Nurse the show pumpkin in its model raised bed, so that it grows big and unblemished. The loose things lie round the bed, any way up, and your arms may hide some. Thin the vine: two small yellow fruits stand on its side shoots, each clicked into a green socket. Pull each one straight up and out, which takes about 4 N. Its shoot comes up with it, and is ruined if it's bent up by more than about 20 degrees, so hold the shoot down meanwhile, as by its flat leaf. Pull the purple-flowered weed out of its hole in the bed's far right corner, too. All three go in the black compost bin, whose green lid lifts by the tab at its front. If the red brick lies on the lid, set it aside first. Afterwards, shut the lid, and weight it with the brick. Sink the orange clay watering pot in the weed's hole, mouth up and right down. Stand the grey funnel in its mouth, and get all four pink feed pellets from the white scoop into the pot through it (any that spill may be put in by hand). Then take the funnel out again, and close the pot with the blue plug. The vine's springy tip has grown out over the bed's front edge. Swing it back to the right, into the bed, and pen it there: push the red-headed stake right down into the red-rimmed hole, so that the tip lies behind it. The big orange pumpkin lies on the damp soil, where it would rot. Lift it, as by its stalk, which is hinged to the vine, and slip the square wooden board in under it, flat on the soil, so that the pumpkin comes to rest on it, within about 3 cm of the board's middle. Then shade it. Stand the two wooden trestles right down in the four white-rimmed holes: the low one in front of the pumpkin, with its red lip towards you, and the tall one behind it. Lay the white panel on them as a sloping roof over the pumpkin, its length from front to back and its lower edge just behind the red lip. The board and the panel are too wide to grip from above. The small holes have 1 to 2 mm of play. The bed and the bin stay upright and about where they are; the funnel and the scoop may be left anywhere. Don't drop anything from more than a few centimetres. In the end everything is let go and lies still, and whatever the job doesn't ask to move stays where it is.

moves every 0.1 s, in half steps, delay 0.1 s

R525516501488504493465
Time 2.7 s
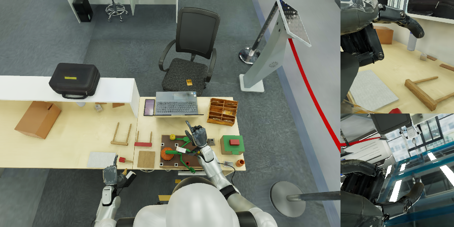C563 R524739352447517583494402517092e577763261 L423781309523571567549551429096e411752202

R551532503473506487465
R541524499481506491489
R541522499485506492500e548506493
R553532504478506487500e560504494
R549530503480506487500
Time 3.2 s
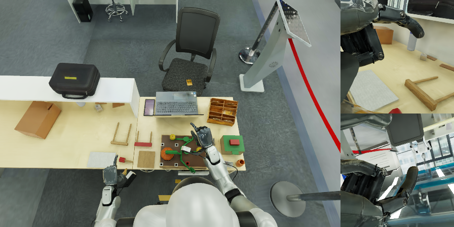C563 R534745353453536580487407534057e585764257 L423781309523571567549551429096e411752202

R548526501483506490500
R557532503479508491500
R561534504478510489500e553496496
R559532502481508491500e555494497
R560532500482506488500
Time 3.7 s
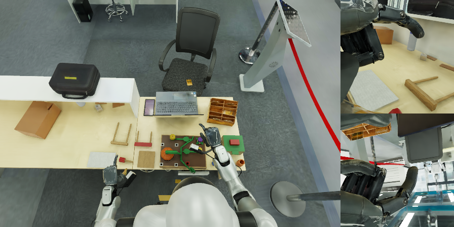C563 R548753354462555575482417552057e596764255 L423781309523571567549551429096e411752202

R565530501480508489500
R539520499488506493500
R539518499490506494500
R553528498483508492500
R568532498480510489500
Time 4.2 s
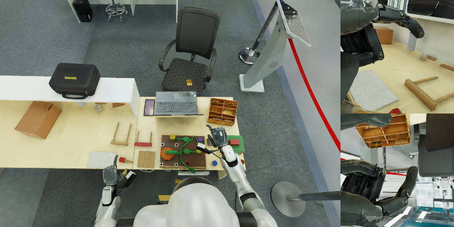C563 R561760354471568568479427565057e605763254 L423781309523571567549551429096e411752202

R541518497488506493500
R541518497488506495500
R555528495483508492500
R569532495481510491500
R541518497488506495500
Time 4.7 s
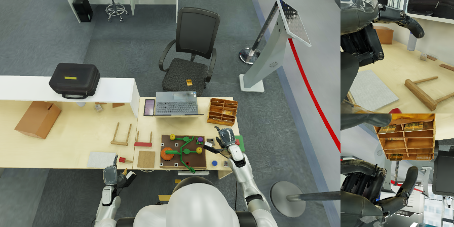C563 R575767353481579558479439576057e612761252 L423781309523571567549551429096e411752202

R540518495488508493500
R554528491483510490500
R566530492481512491500
R540518495488506495500
R540520495488508493500
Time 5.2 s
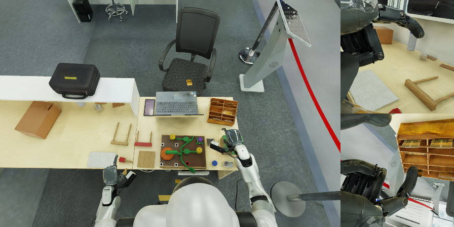C563 R588773351491587548482451585057e617759251 L423781309523571567549551429096e411752202

R554530491481510491500
R560530492481512491500
R557530490480514489500
R556532491478514487500
R544524494483510490500
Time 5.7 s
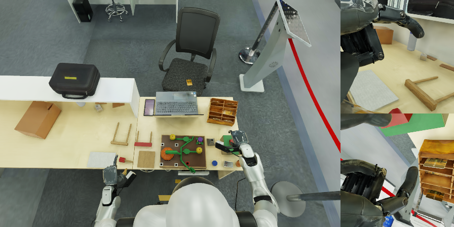C563 R601780349503594533487468594057e621757251 L423781309523571567549551429096e411752202

R534522497485510492500
R530524496483512492500
R526520495486510494500
R518516497490508494500
R512516499490508494500
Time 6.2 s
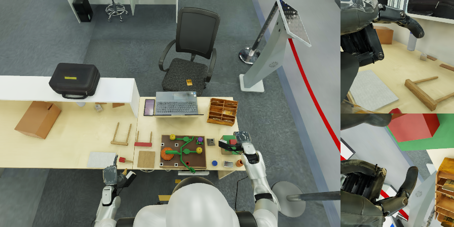C563 R610786347512597519494482598057e621756253 L423781309523571567549551429096e411752202

R506514500488506495500
R504512501490506494500
R504510501493506496500
R502512499493504496500
R504512499493506496500
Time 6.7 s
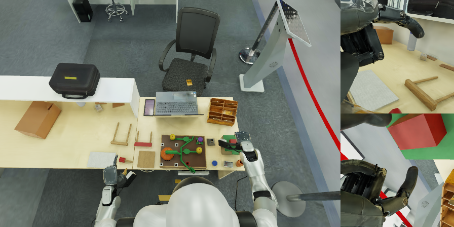C563 R612789347517598509499490600057e620756256 L423781309523571567549551429096e411752202

R502510499493504498500
R500506500
hold
hold
hold
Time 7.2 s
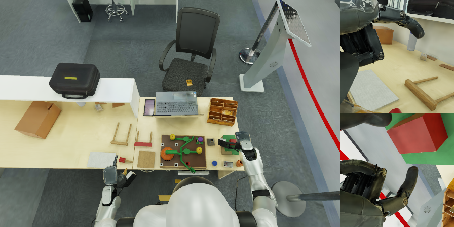C563 R613791347519598506502494600057e619756257 L423781309523571567549551429096e411752202

R496508499500502500500
R491516498500504500500
R493512498
R498512499
R500514500
R500516500
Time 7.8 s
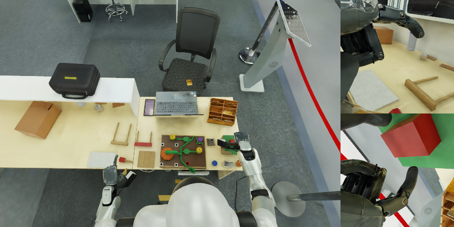C563 R612793347519598506503494600057e617757257 L423781309523571567549551429096e411752202

R500514500
R502514499
R500514500
R499510498e487506499
R499504498e489506499
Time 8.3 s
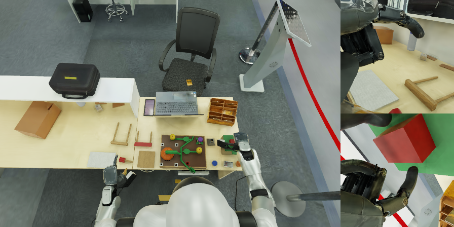C563 R612796347520598506503494600057e617757257 L423781309523571567549551429096e411752202

hold
hold
hold
R499502498500500500460
R500500500500500500460
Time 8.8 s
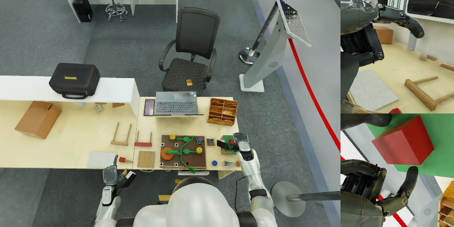C563 R612797347519598505503494600046e616758257 L423781309523571567549551429096e411752202

R500500500500500500469
R500500500500500500470
R500500500500500500470
R500474500
R500450500
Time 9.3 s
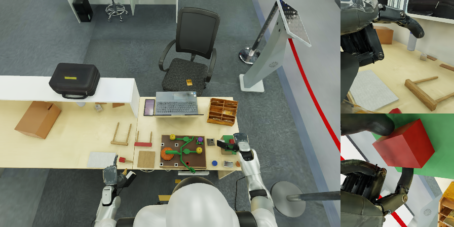C563 R612796347519598505503495600034e616758257 L423781309523571567549551429096e411752202

R501462504
R504486505
hold
hold
R492484500501486498490
R484468500503474497490
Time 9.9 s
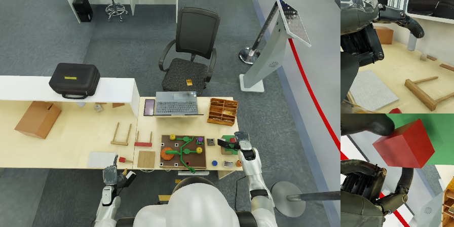C563 R611790347519598506501494600034e617757257 L423781309523571567549551429096e411752202

R466466503503468497490
R451474503503466497490
R437484503503466497490
R432492500503466497490
R456496500502478499490
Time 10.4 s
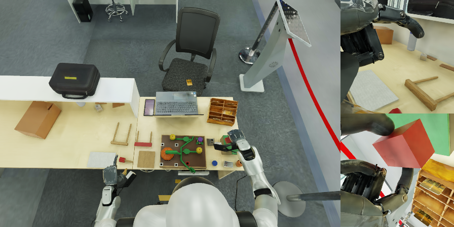C563 R599785347518597513472492596034e622754259 L423781309523571567549551429096e411752202

R462504496502480499490
R446514492501472498490
R459512493499480498490
R466520489500480500490
R455534481500470500490
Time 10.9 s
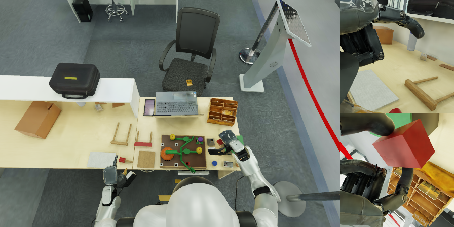C563 R587787346515597518453491588034e622753261 L423781309523571567549551429096e411752202

R470528483499480498490
R483536482499480498490
R480550474498472501490
R487542477496480499490
R498544478498482499490
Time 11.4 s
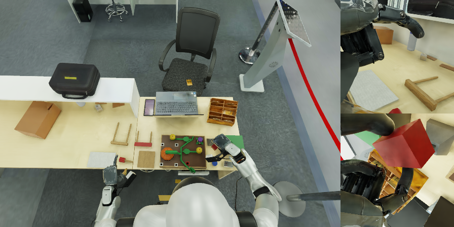C563 R579796341511597520434491575034e622753260 L423781309523571567549551429096e411752202

R499558473498474501490
R503552474496480499490
R507546479496482499490e510490507
R507548481496478501490e508486514
R512544484496480499490
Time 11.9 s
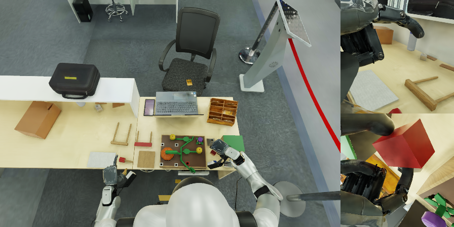C563 R578808336505598520421492561034e624752260 L423781309523571567549551429096e411752202

R509526493498488499490
R504522499498494501490
R500522500
R499522498500496500490e498492515
R498518499e501490518
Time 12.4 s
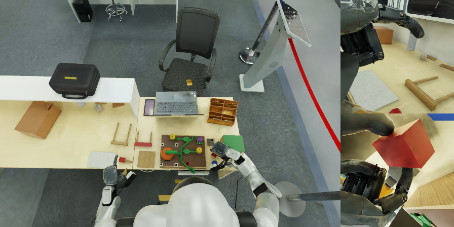C563 R579816334503598518416493554034e623751262 L423781309523571567549551429096e411752202

R504514501499496498490
R502512501
R500512500
R498512501500496500490
R500512500
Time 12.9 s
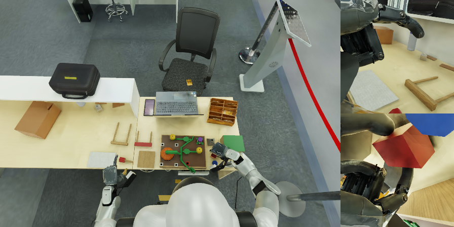C563 R580819334503598518415493552034e622751264 L423781309523571567549551429096e411752202

R500506500
Re504494507
Re504494507
R503502497
hold
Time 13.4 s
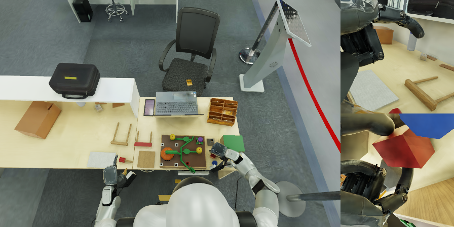C563 R579820334502598518414493551034e622750266 L423781309523571567549551429096e410752202

hold
hold
R500502500500500500527 L517502501494512502460
R500502500500500500527 L536504502488524501460
R501472496500502500519 L543500505488528503460
R500440494501504502505 L543500507488526503460e488500516
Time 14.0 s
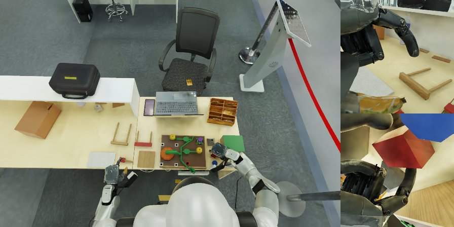C563 R580819334503598518414493551051e622750265 L428782309530575560541547421047e408751203

R501444498 L531500506492518502465e497504511
R499462502511510509500 L538498508492518502485
R495468504519522517500 L557502509488526503500
R495472504520524519500 L568498512488528503500
R493474504519522517500 L568498514488526503500
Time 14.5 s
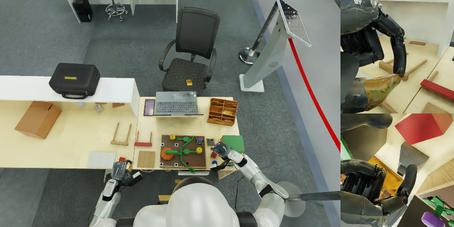C563 R579808334498596527422481560052e629748259 L440783310539581543521538410000e405752208

R495482504511514511500 L543496511494516502500
R497486503510514512500 L543494511494516502500
R500480508514520515500 L562500508490522503500
R499484504511516511500 L555496510494518502500
R501486502511514511500 L553494512494516502500
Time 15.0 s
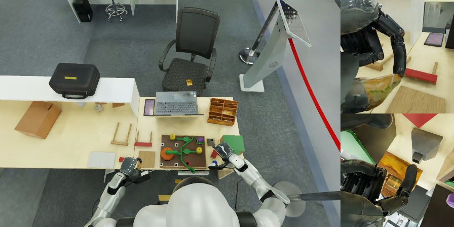C563 R580803335493592540436465568052e630750253 L455784311544586528503529404000e405754217

R505482503514518515500 L565498509490518503500
R506486500512516513500 L561494510492518502500
R513490494511518511500 L562492508494518502500
R521490492514520513500 L568496506492518502500
R518494491511516511500 L562498506492516502500
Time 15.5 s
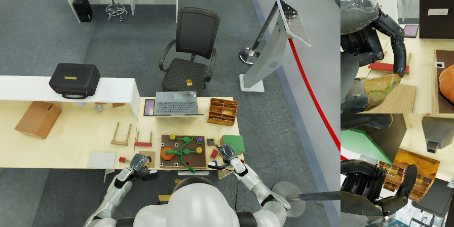C563 R583800335491585551452451573052e630752247 L470785312545589513487520403000e408757227

R527496486511518511500 L562494508493516504500
R538496481512522513500 L569496503491518505500
R536500480509518510500 L563494503492516502500
R545502475509518510500 L563496501492516502500
R558502469511522511500 L570498497491518505500
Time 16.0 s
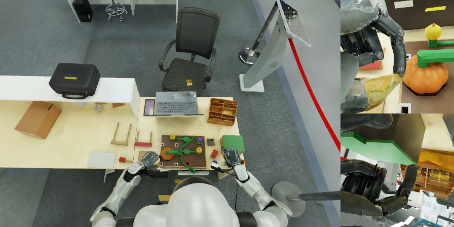C563 R591798331492578562470439573052e630753239 L486785312542591498471511405000e416759238

R554506470509520510500e488512449 L566496498490516503500
R547506474507518509500e478516452 L556496499492514502500
R542508478507518509500 L545502498493512504500
R536506482506514507500 L539502497495510504500
R530504488504512505500 L532502497494508502500
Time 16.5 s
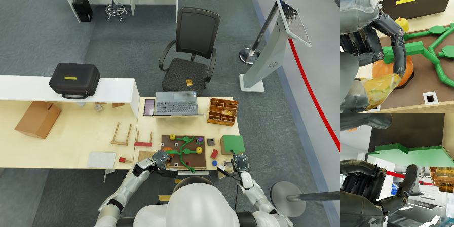C563 R604799325497573568487432572052e628755229 L500786310537592485459502409000e424760247

R520504490504510505500 L522500498496508501500
R514502498504508505500e465520479 L516504498497508503500
R511502501504510505500 L512510499495506504500
R509500504503508503500 L512510499497506503500
R509500504503506503500 L510508497497506503500
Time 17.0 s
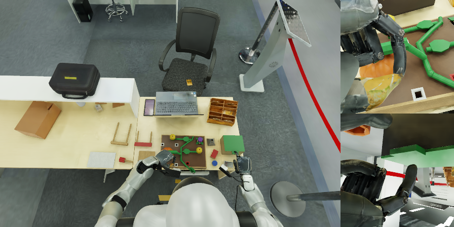C563 R609800323499571570496430571052e621758224 L505788310534592479453497412000e427760251

R509500504503506503500e468516490 L508508498497504503500
R507500502501508504500e466516491 L508508500496504501500
R507500502501508504500 L510508497496506501500
R505498503 L508504498
L504500499
